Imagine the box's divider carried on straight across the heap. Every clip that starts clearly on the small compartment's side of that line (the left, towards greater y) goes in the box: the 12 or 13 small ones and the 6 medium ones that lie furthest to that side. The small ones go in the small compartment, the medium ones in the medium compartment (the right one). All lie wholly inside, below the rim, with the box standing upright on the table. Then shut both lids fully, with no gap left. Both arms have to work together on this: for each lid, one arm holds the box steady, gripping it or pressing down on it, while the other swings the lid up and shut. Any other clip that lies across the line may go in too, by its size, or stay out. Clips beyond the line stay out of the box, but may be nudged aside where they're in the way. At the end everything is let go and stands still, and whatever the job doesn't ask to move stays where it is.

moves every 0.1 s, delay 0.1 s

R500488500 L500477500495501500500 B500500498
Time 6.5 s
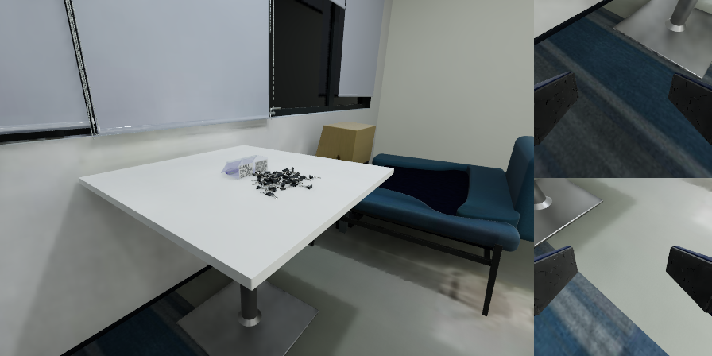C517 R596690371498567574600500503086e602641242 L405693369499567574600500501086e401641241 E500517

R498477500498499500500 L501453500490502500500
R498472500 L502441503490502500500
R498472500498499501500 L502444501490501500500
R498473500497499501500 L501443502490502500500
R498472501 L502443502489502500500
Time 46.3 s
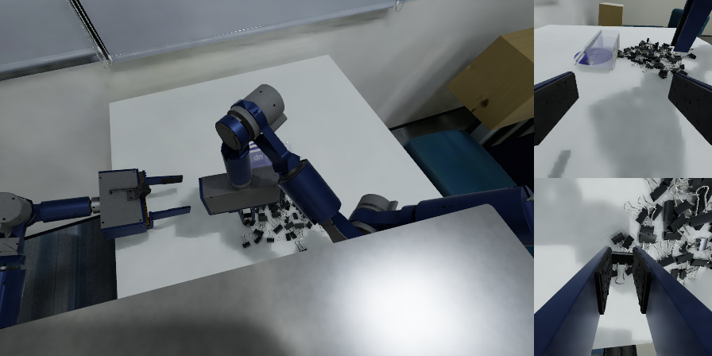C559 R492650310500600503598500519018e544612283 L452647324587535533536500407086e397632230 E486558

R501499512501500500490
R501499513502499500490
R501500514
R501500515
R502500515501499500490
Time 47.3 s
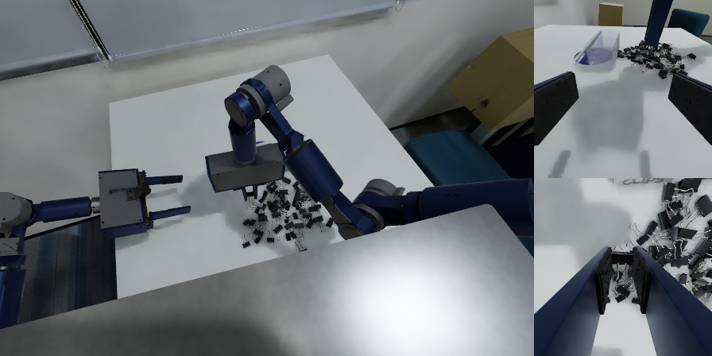C559 R493650325499600507598500522018e546610290 L452647324587535533536500407086e397632230 E486558

R501500514502500500490
R501500514
R502500514501499500490
R502499515
R501499515502499500490
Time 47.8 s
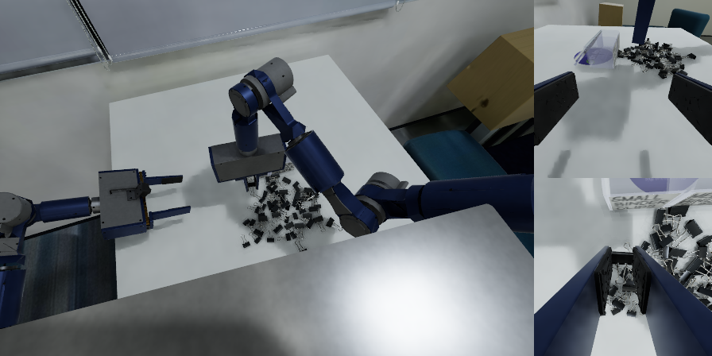C559 R493650332498600509597499523018e547608293 L452647324587535533536500407086e397632230 E486558

R501500514
R501500512
R501499513501500501490
R501499514502499501490
R502500515
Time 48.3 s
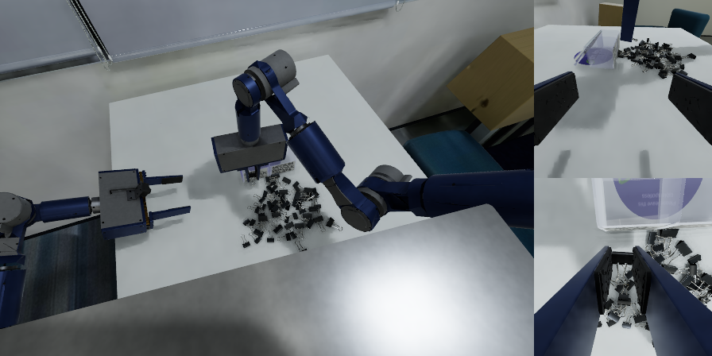C559 R494649339498599512597500524018e548607296 L452647324587535533536500407086e397632230 E486558

R502500515
R501500514501499500490
R501499514502499501490
R502499515
R502500513
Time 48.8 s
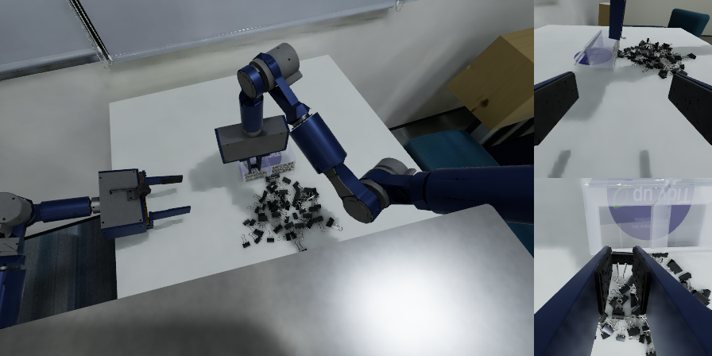C559 R494649346497599514597500526018e549605299 L452647324587535533536500407086e397632230 E486558

R501500512501499500490
R501500513
R501500515502499500490
R501499514
R502502512
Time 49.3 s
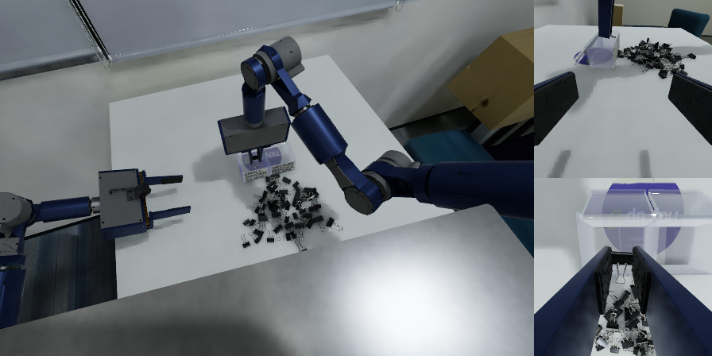C559 R495649354496599516596499527018e549603302 L452647324587535533536500407086e397632230 E486558

R501505511501500501490
R501509506
R501512502
R500514501
R500514500
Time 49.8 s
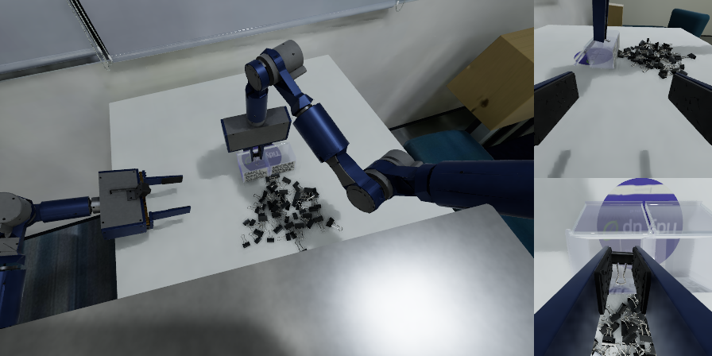C559 R495653357495598517596500527018e551603303 L452647324587535533536500407086e397632230 E486558

R500514500
R500513500
R500510500
R501508500
R501507500
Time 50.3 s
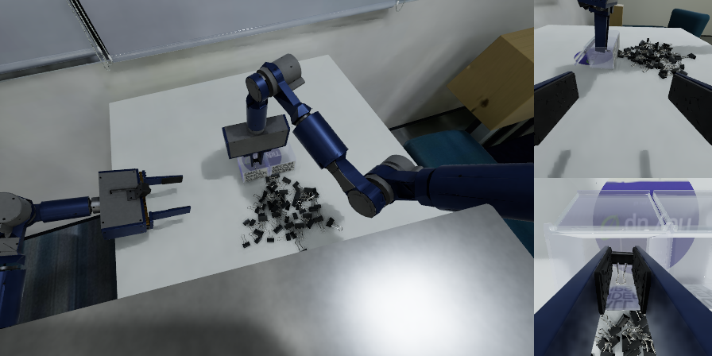C559 R495659357495598517596500528018e551605302 L452647324587535533536500407086e397632230 E486558

R501506500
R500503500500500500514
R500501500500500500507
hold
hold
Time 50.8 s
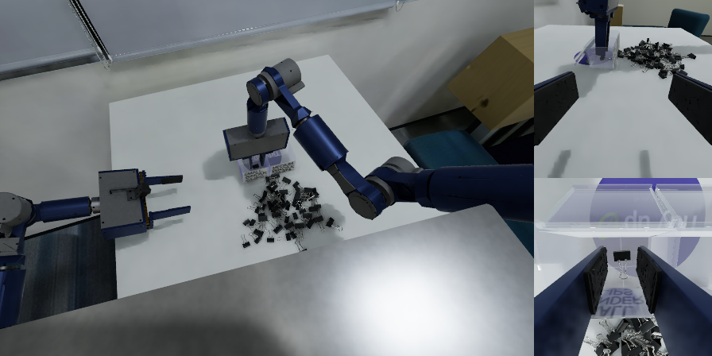C559 R495661357495598517596500528026e552606301 L452647324587535533536500407086e397632230 E486558

hold
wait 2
R500487500
R500474500
R500469501
R500470501
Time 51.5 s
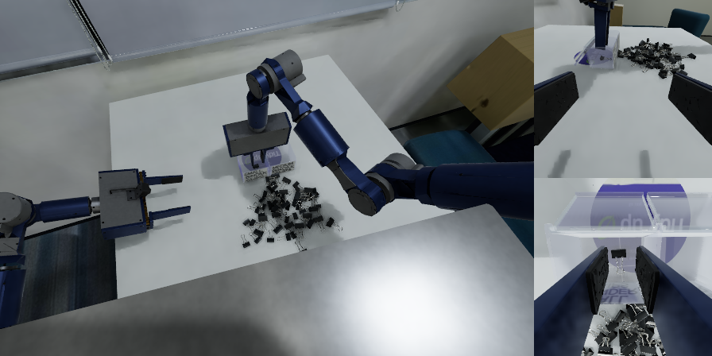C559 R496656357496598517596499527025e551605302 L452647324587535533536500407086e397632230 E486558

R499483500
R499495500
hold
hold
R499500494
R499501488499499499500
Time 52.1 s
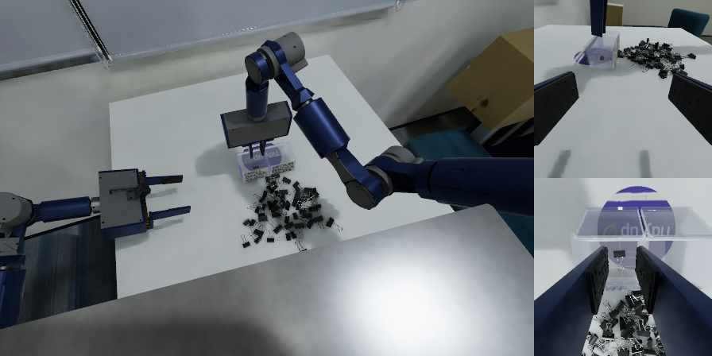C559 R496649358495598518596500527025e550602304 L452647324587535533536500407086e397632230 E486558

R499501485
R498500486
R498501486499499500500
R499501486
R499501485498499500500
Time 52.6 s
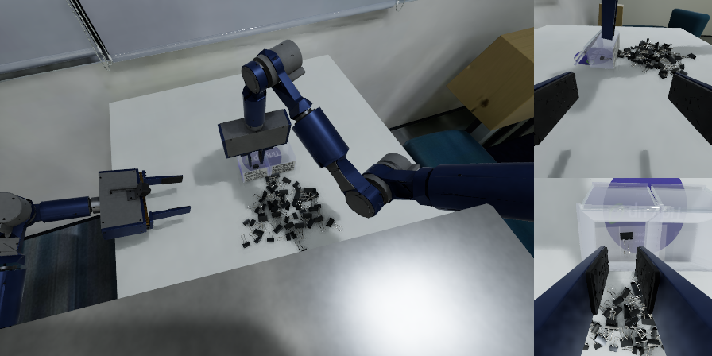C559 R495650350496599516596499529025e550605301 L452647324587535533536500407086e397632230 E486558

R499501487
R499500487
R498501486499499499500
R498501486
R499500486
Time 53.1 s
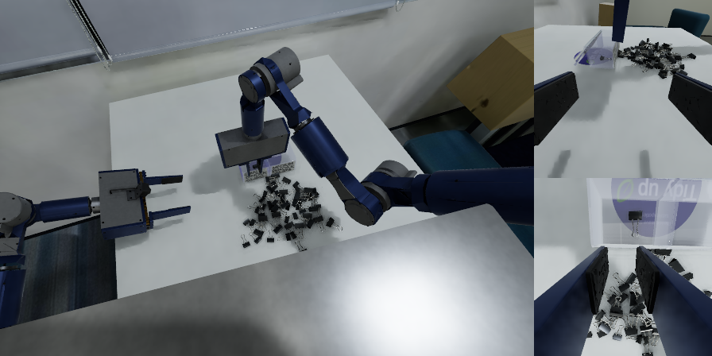C559 R494650343496599513595500531025e550607298 L452647324587535533536500407086e397632230 E486558

R499501486499500500500
R499503486
R498503487499499500500
R498503487
R499503487499499499500
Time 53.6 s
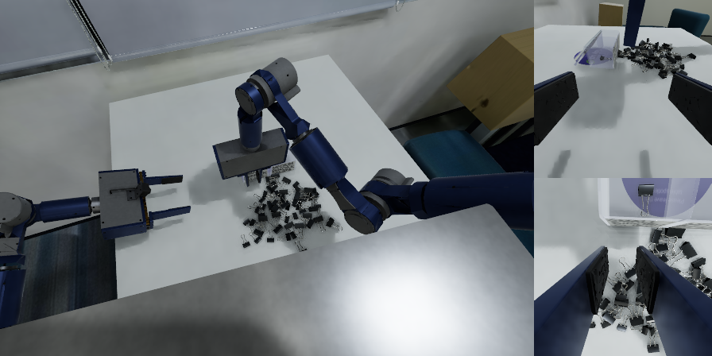C559 R494652336496599512595500532025e549609295 L452647324587535533536500407086e397632230 E486558

R499503486
R499503486498499500500
R499503486
R499503486
R498504486499499499500
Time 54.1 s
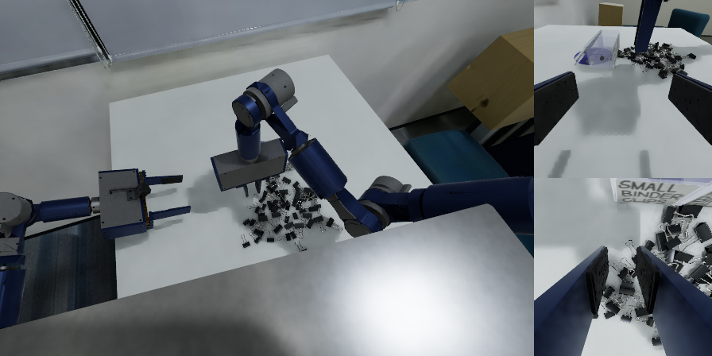C559 R493654329497599510594500533025e549611291 L452647324587535533536500407086e397632230 E486558

R498504487
R499502488
R500503487499500500500
R499503486498499500500
R498504486
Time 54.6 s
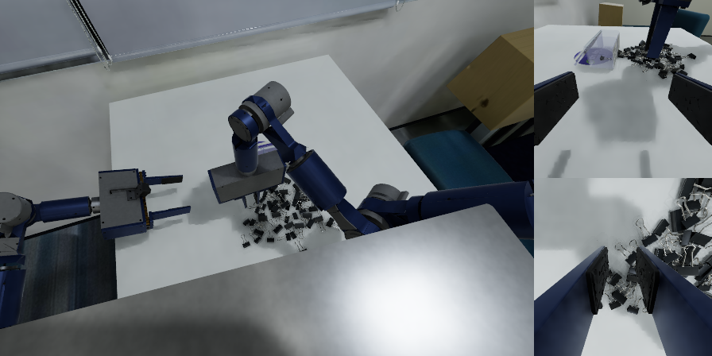C559 R492655322498600508594500534025e549613288 L452647324587535533536500407086e397632230 E486558

R498504487
R499503486499499499500
R499503486
R498503486
R499503488499499500500
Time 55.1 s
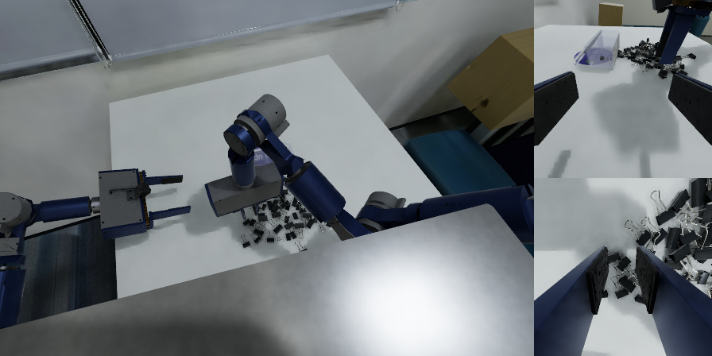C559 R492657314498600506594499535025e549615284 L452647324587535533536500407086e397632230 E486558

R499503488
R499503487499500499500
R499503486498500499500
R499503487
R499503488499499500500
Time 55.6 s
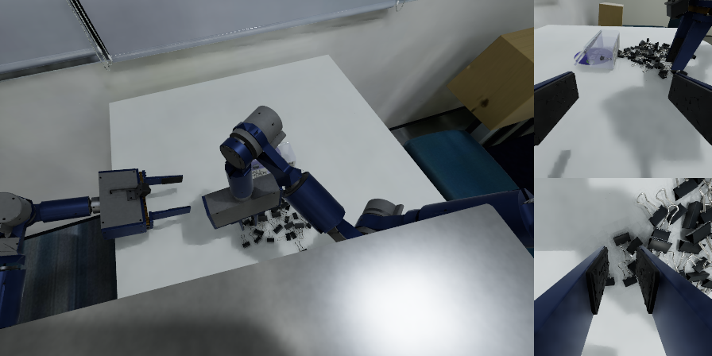C559 R491659308499600504593500536025e549616281 L452647324587535533536500407086e397632230 E486558

R499503489
R499502491
R499502492499499500500
R499502492
R499501493
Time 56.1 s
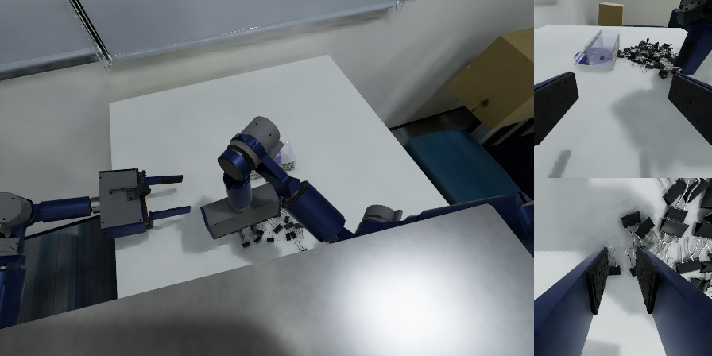C559 R491661303499600502593500537025e549618278 L452647324587535533536500407086e397632230 E486558

R499501495
R499501495
R500501495499500499500
R500501495
R499501496
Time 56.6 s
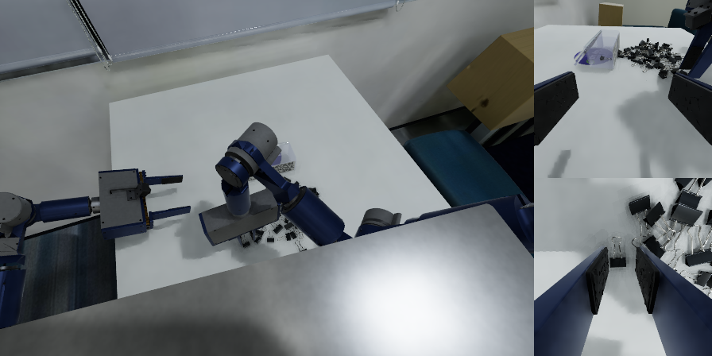C559 R490661300500600502593500538025e549618277 L452647324587535533536500407086e397632230 E486558

R500501496
R500500496
R499500496
R499501496
R500501496
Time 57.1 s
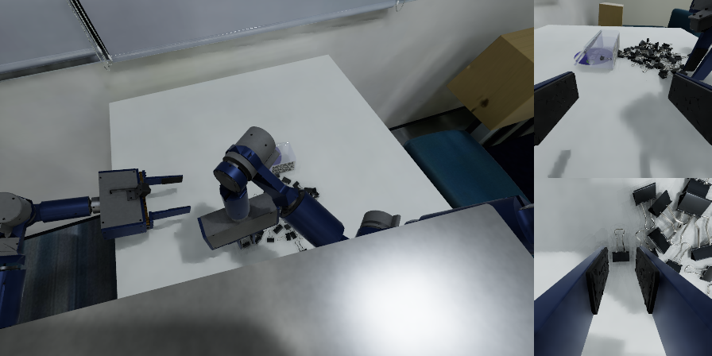C559 R490662297500600501593499538025e549618276 L452647324587535533536500407086e397632230 E486558

R500501496
R500501496499499500500
R500501496
R499500497
hold
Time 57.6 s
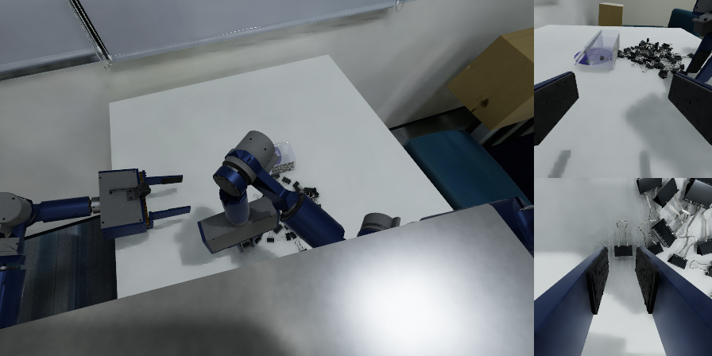C559 R490663295500600501592500538025e549619275 L452647324587535533536500407086e397632230 E486558

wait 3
R500501501
R500502503500498500500
R501502504
R501501503500498500500
R500502502
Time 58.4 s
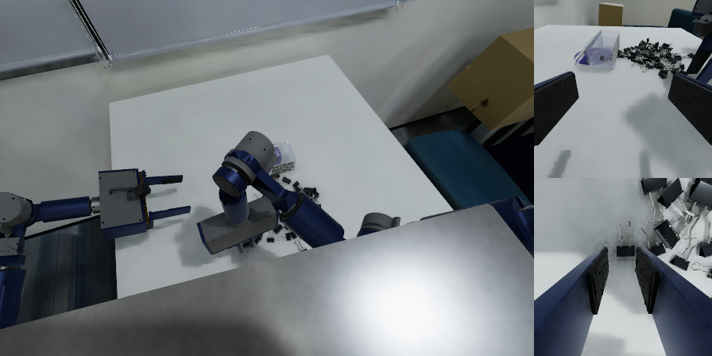C559 R490663296500600500592500540025e549619275 L452647324587535533536500407086e397632230 E486558

R500503502
R500504502500499500500
R500502501
R500502500
R500504501
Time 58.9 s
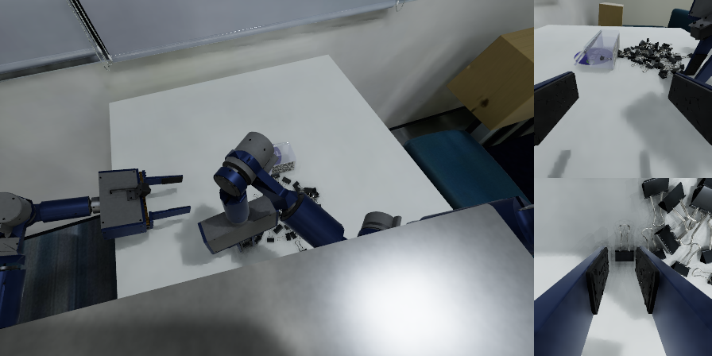C559 R489664296500600500591500542025e549619275 L452647324587535533536500407086e397632230 E486558

R501504500
R501502500
R500503500
R500504500
R500504500
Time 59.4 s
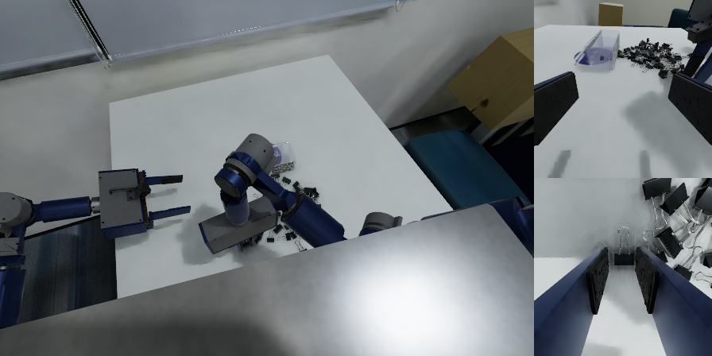C559 R489666297500600501591500542025e550619275 L452647324587535533536500407086e397632230 E486558

R500503500
hold
hold
hold
hold
R500500500500500500484
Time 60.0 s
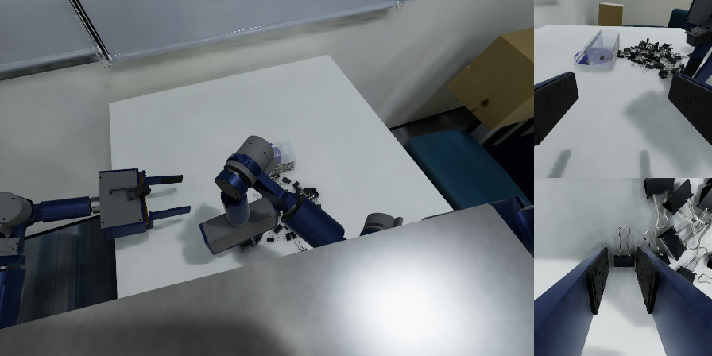C559 R489667297500600501591500542025e550620275 L452647324587535533536500407086e397632230 E486558

R500499500500500500484
R500500500500500500492
R500500500500500500492
R500499500500500500492
R500493500
R500486501
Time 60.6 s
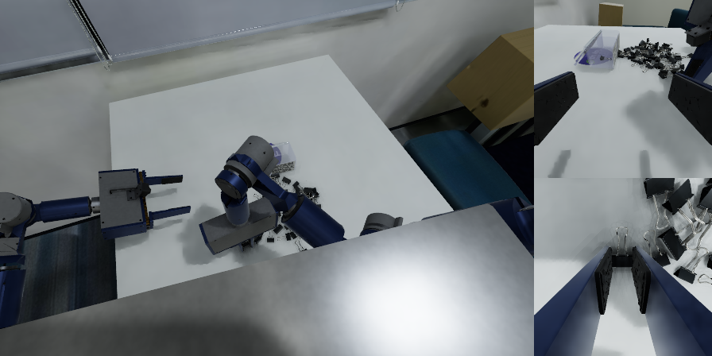C559 R490667297500600501591500542017e550619276 L452647324587535533536500407086e397632230 E486558

R501477510
R501470518
R500466523
R500465525
R500480515
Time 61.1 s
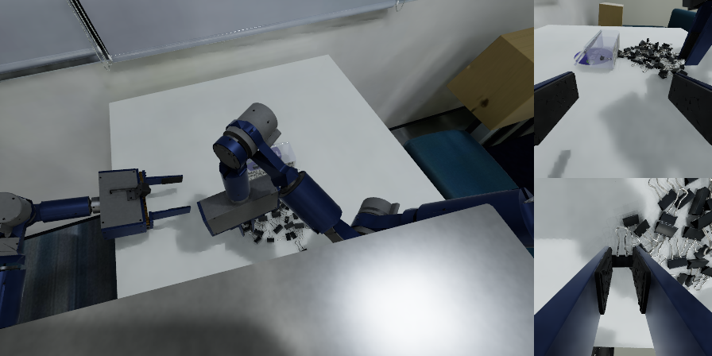C559 R491653305500600500591500542017e546614282 L452647324587535533536500407086e397632230 E486558

R500494504
hold
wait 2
R500500506501495500490
R501500512502491501490
R501499515503490501490
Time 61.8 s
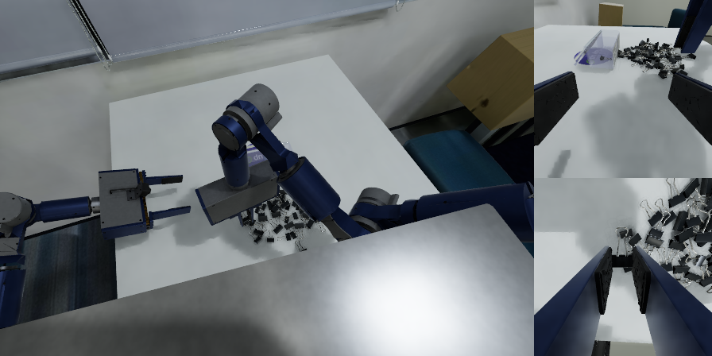C559 R490650308500600501589500546017e545612285 L452647324587535533536500407086e397632230 E486558

R501499515503490501490
R501499514502490502490
R502500514502489502490
R501500514502489502490
R501500514502490502490
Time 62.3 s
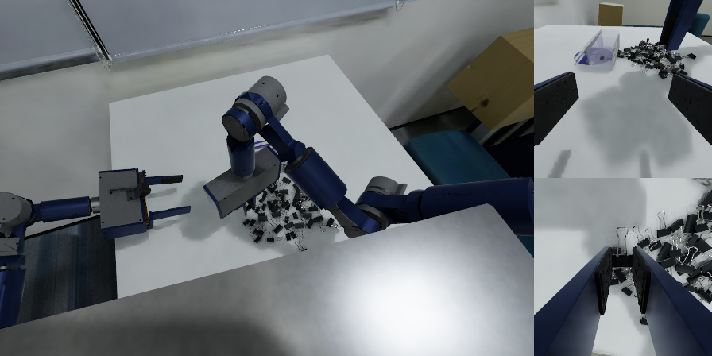C559 R491650315496600505577500563017e549611291 L452647324587535533536500407086e397632230 E486558

R501499514502490502490
R501499515502490501490
R501500515502490502490
R501500514502490502490
R502500514502490502490
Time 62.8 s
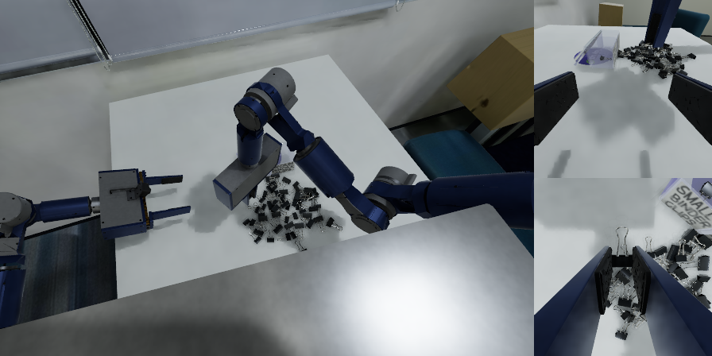C559 R491650323491599507563500577017e553611296 L452647324587535533536500407086e397632230 E486558

R501499514502490502490
R502499514501490502490
R501499514501489503490
R501500514501489503490
R501500515501490502490
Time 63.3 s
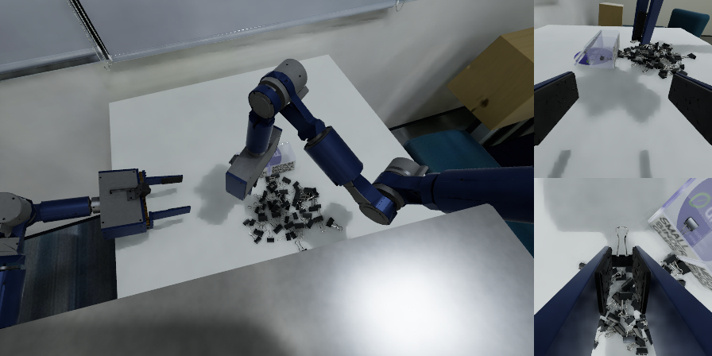C559 R492649330485599508546500589017e558610301 L452647324587535533536500407086e397632230 E486558

R501500514501490502490
R501499514501490503490
R502499514501490503490
R502499514501490503490
R501500514501490502490
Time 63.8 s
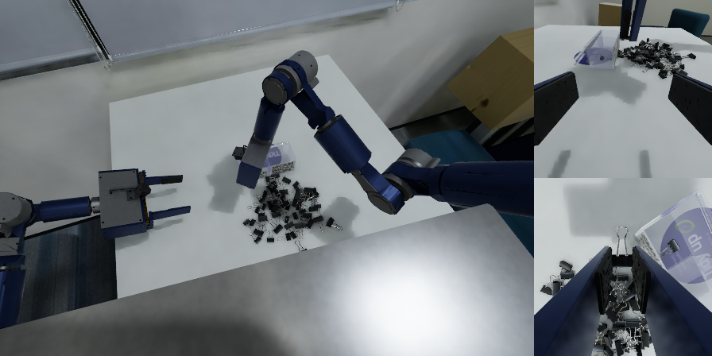C559 R492649337479598506528500596017e563609305 L452647324587535533536500407086e397632230 E486558

R501500514501490502490
R501499514501490503490
R502499514500490503490
R502499514500490503490
R501499514500490503490
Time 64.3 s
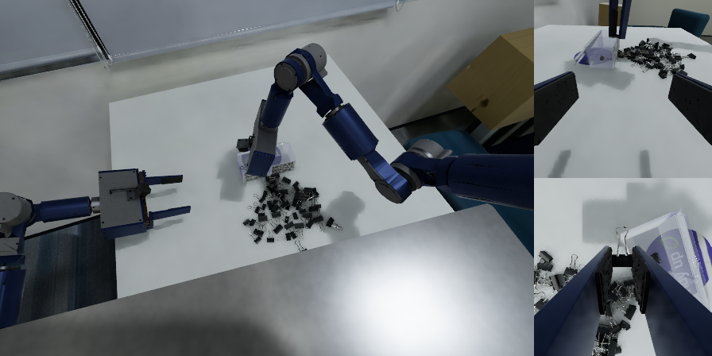C559 R493649344474596502508500600017e567607310 L452647324587535533536500407086e397632230 E486558

R501500514500490503490
R501499514500490503490
R501499514500490502490
R501499514499490502490
R501501513499491503490
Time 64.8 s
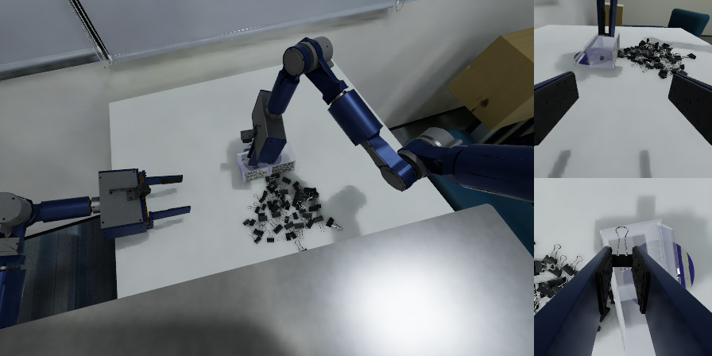C559 R493649352469595496488500599017e569603314 L452647324587535533536500407086e397632230 E486558

R501503512500492503490
R501508507500495501490
R500511503
R500513500
R500514500
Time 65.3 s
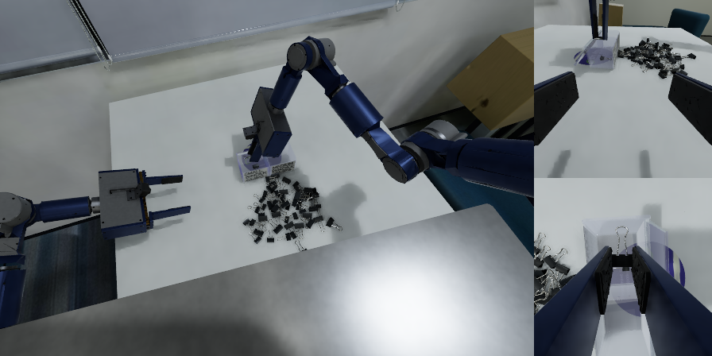C559 R493652356467594493478499598017e570601316 L452647324587535533536500407086e397632230 E486558

R500514500
R500514500
R500511500
R500508500
R500506500
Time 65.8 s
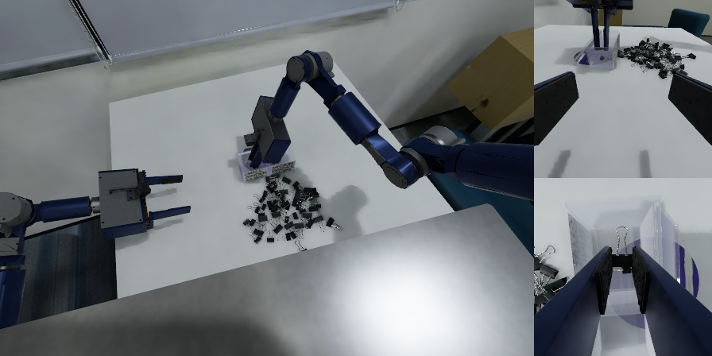C559 R493659356467594493478500598017e570603315 L452647324587535533536500407086e397632230 E486558

R500506500
R500503500500500500514
R500501500500500500507
hold
hold
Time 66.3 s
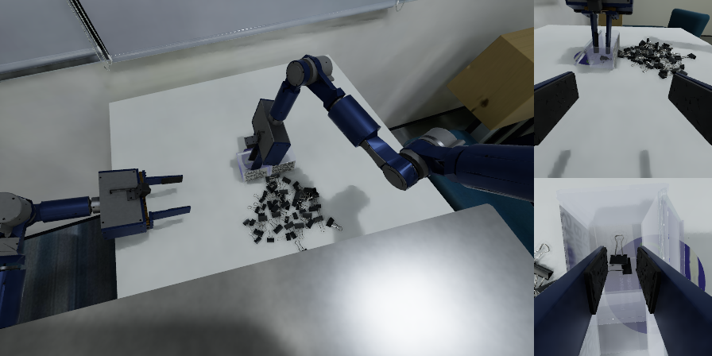C559 R493661356467594493478500598026e570603314 L452647324587535533536500407086e397632230 E486558

hold
hold
hold
R500487500
R500474500
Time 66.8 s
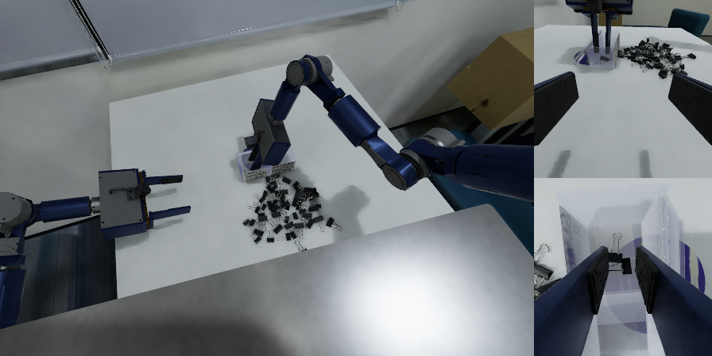C559 R494661356467594493478500598025e570603315 L452647324587535533536500407086e397632230 E486558

R500469501
R500470500
R500483500
R500495500
hold
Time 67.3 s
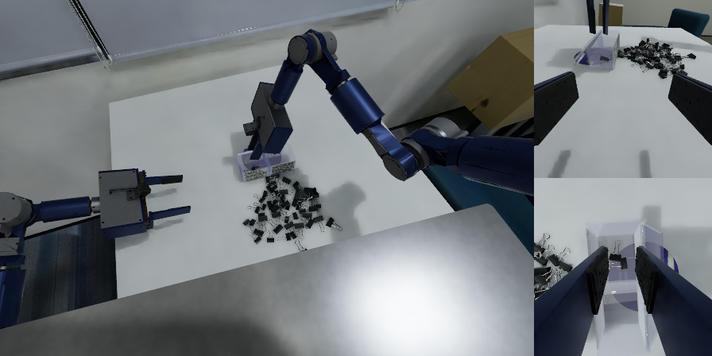C559 R494649357467594494478499597025e569600317 L452647324587535533536500407086e397632230 E486558

hold
R500500495500504498494
R501501489500509497494
R501501487501510496500
R502501487501510496500
R501501487500510496500
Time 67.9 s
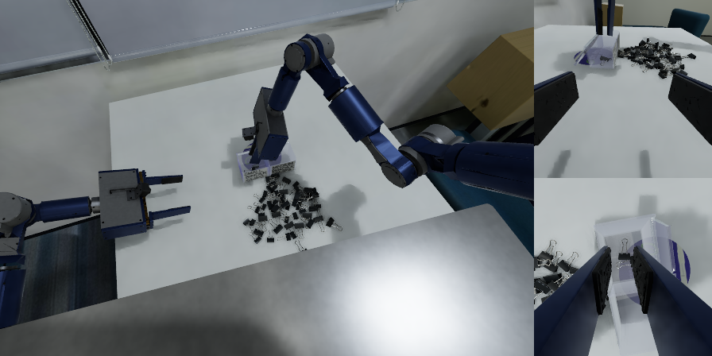C559 R494649352471596498491500600019e569602315 L452647324587535533536500407086e397632230 E486558

R501501487500511496500
R501501487500511496500
R501501487500510496500
R501501487500510496500
R501501486500510496500
